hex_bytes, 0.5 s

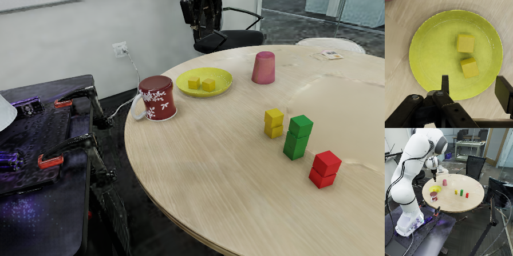R 15 200 698, 1 100 -1, -64 0 -77, 54. Camera 375, -5 61 79, 100 9 0

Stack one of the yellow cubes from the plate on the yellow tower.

89B82CAC47FC7FC861616
